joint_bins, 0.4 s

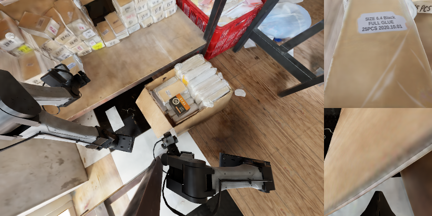R joints 96 158 49 71 55 32, 96 72 75, 76 54 -35, 58 -81 1, 0. L joints 47 102 36 35 5 2, 310 628 267, 65 56 -51, 66 -75 1, 94. Camera 68 25 777, 25 13 -96, 17 -98 -9

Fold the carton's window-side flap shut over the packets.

128 128 128 128 128 128 0 128 129 128 129 129 128 137
